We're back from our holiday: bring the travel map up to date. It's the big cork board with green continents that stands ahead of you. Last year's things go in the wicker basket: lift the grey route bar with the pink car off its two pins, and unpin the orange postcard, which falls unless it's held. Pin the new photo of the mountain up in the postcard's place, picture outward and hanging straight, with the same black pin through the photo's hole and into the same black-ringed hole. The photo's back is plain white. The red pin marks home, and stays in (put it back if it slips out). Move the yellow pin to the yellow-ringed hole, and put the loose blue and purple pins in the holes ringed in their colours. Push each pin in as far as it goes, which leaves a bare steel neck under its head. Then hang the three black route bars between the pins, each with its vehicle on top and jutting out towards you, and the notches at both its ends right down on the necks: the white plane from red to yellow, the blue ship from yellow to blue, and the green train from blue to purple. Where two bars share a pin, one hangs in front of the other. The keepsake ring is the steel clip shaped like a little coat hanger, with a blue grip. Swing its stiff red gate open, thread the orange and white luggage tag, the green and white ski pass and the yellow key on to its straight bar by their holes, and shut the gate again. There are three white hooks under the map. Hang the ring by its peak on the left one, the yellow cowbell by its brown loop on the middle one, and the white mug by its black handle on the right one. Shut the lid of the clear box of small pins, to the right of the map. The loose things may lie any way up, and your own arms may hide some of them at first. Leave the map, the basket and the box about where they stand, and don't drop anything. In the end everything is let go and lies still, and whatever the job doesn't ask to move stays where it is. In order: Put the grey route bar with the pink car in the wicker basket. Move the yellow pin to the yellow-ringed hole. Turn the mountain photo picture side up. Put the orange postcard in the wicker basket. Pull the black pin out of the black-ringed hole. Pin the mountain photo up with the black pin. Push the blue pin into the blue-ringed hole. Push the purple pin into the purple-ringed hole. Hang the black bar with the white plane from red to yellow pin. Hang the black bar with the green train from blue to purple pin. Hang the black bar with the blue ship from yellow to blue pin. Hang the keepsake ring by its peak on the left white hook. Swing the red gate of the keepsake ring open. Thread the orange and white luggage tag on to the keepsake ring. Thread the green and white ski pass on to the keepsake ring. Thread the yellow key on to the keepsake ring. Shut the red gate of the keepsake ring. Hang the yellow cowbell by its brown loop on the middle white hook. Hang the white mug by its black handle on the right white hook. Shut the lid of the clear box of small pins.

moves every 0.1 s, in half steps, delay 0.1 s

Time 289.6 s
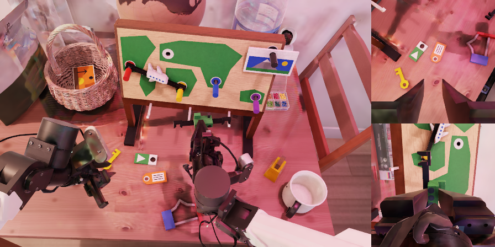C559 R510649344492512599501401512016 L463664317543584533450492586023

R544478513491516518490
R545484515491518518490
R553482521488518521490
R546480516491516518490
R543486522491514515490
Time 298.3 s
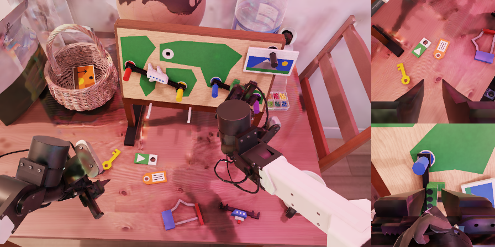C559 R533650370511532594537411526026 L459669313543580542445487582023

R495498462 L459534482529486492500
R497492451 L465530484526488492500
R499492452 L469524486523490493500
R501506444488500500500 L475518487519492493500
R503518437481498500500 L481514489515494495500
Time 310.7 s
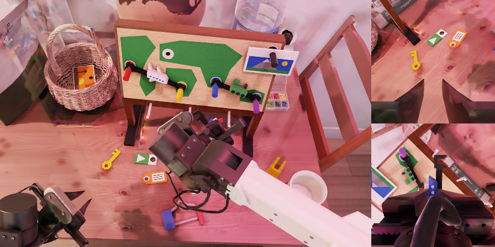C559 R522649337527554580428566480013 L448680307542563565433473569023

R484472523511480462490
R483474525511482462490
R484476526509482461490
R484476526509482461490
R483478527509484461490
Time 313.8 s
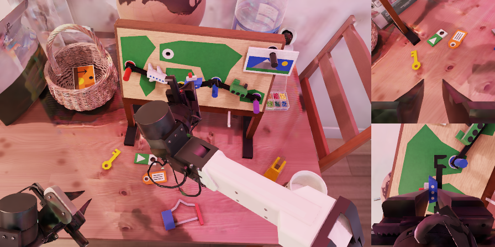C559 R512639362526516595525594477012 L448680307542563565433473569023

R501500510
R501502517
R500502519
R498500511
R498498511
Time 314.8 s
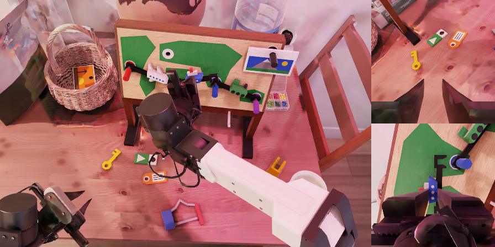C559 R513641368527516595525594477012 L448680307542563565433473569023

R497496501
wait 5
R502506501
R502512504
R505516503
R507516504
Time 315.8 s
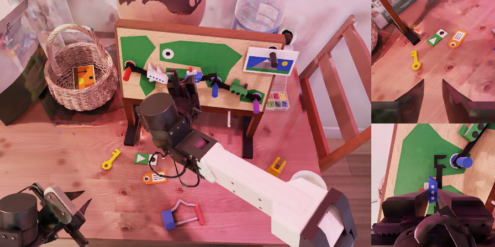C559 R513642368526516595524594478012 L448680307542563565433473569023

R507516504498498499490
R507516504
R505516503
R507512504
R506508509
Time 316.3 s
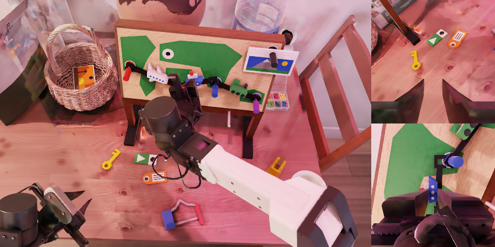C559 R513646369525516595525594477013 L448680307542563565433473569023

R506506513
R505506515
R502504515
R503502511
R500500500
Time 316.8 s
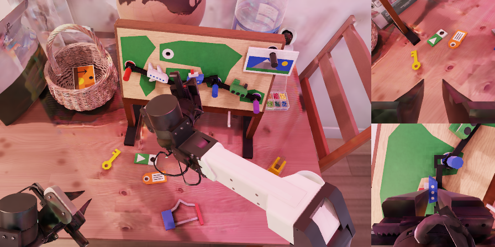C559 R514647371525516595526594477013 L448680307542563565433473569023

R500500500
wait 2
R505504499
R508508495
R508514495
R508518495
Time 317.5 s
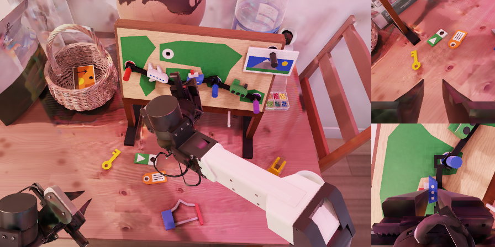C559 R514647371525516596525594478013 L448680307542563565433473569023

R508520495
R500500500500500500490
R500500500500500500490
hold
hold
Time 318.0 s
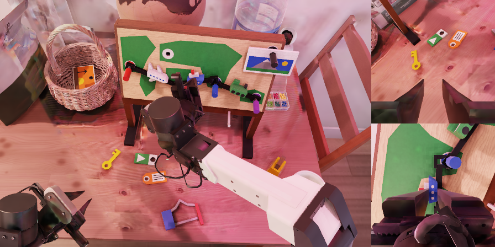C559 R514647371524515596523595480013 L448680307542563565433473569023

R500500500
R500498500
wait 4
R501502503498500499490
R501502505497500498490
R504504509495500497490
R505506510495502497490
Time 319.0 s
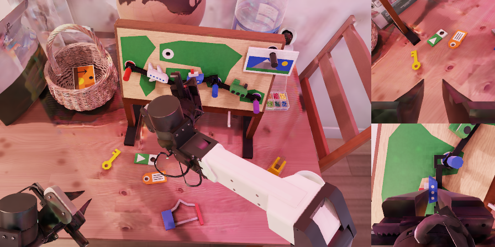C559 R514646371524515596524595479013 L448680307542563565433473569023

R504506509
R500500500500500500490
hold
hold
hold
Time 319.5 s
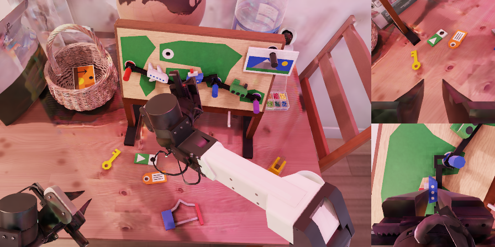C559 R514646371525516595525594477013 L448680307542563565433473569023

R503504499
R507506497
R508510495
R508514495
R504512498
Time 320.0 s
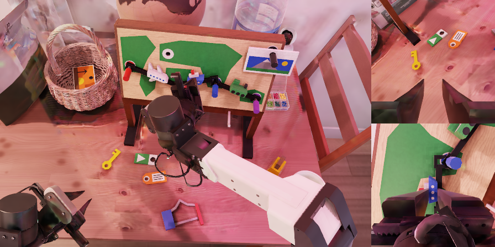C559 R514647371524516596524595478013 L448680307542563565433473569023

R505516496
R506522494495502497490
R500500500500500500490
hold
hold
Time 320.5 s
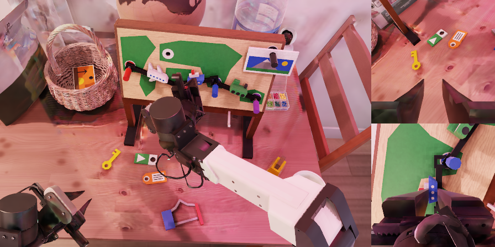C559 R514647371524515596523595480012 L448680307542563565433473569023

hold
R500500500
R499496502
hold
hold
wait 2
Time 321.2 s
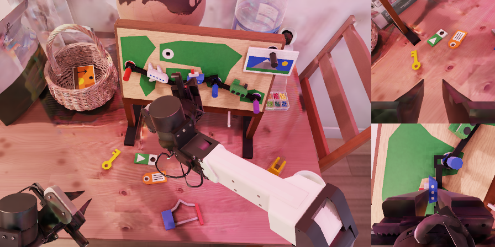C559 R514646371524515596524595479013 L448680307542563565433473569023

R503500499
R504500500497502498490
R504500500
R505500499497502498490
R505506496
R508512495
R508512495
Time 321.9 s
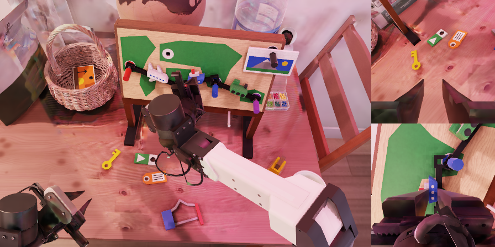C559 R514646371524517596525594477013 L448680307542563565433473569023

R509512494
R510520492
R500500500500500500490
R500500500500500500490
hold
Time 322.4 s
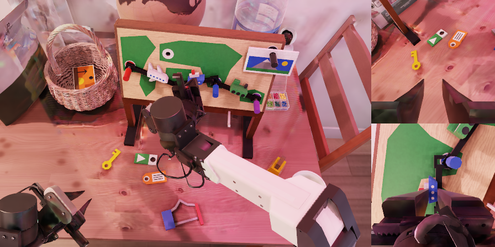C559 R514647371523515596523595479012 L448680307542563565433473569023

hold
R500500500
R500498500
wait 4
R497498501498502499490
R495500501498502496490
R494504499
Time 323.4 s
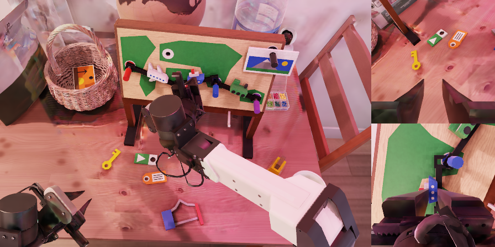C559 R514646371523516596523595479012 L448680307542563565433473569023

R495508497498502496490
R498508496
R501514494
R500514496
R499518495
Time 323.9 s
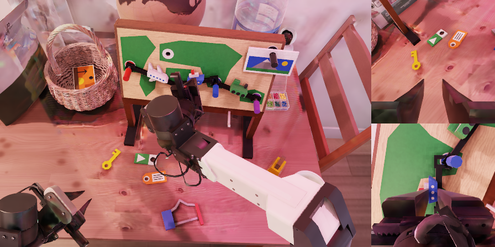C559 R514647371525516595524594478013 L448680307542563565433473569023

R500524493
R500500500500500500490
R500500500500500500490
hold
hold
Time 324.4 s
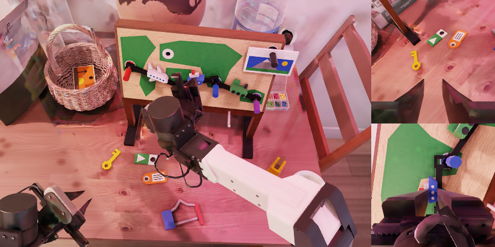C559 R514647371525515596523595479012 L448680307542563565433473569023

hold
R500500500
R499498502
hold
hold
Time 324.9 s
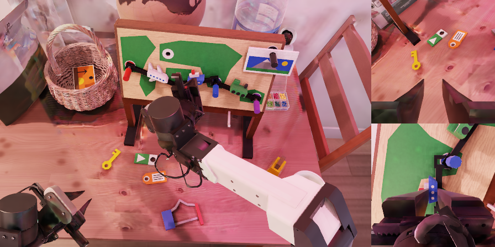C559 R514647371525515596523595479013 L448680307542563565433473569023

hold
hold
R503498499498500499490
R507498500497500498490
R508498498
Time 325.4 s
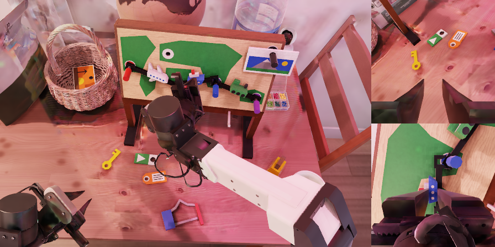C559 R514647371525515596524595479013 L448680307542563565433473569023

R511500497497500498490
R512504496
R514510497
R514510497
R500500500500500500490
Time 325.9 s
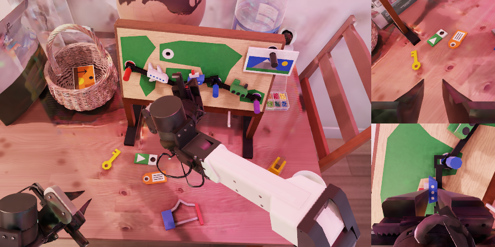C559 R514647371523516596524595478013 L448680307542563565433473569023

hold
hold
hold
R500498500
R499494502
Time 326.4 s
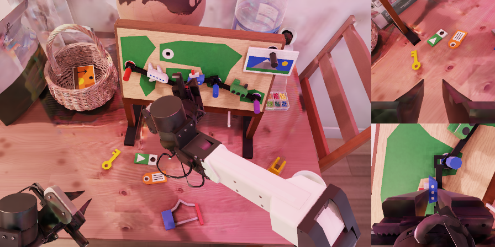C559 R514647371523516596524595478013 L448680307542563565433473569023

R499494502
hold
hold
hold
R496500500
R490502501501504498490
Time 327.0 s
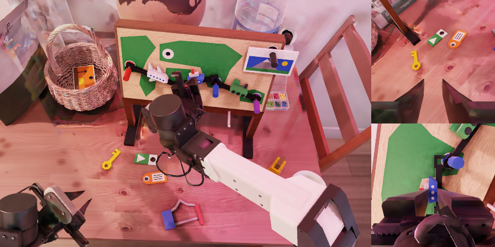C559 R514646371523517596524594478013 L448680307542563565433473569023

R491502499
R496506495
R500512496
R500510496
R499516495
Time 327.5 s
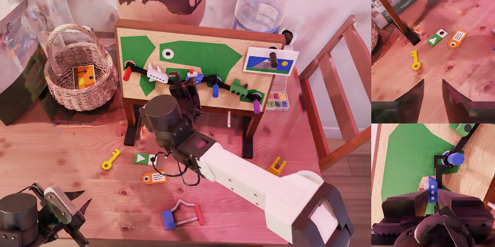C559 R513647371525515596524595479013 L448680307542563565433473569023

R500522493
R500524493
R500500500500500500490
R500500500500500500490
hold
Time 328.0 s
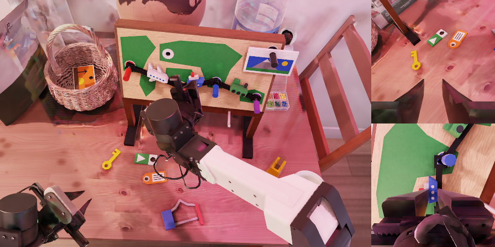C559 R514648370526515595524595478013 L448680307542563565433473569023

hold
R502506497
R503512495
R505514496
R502516497
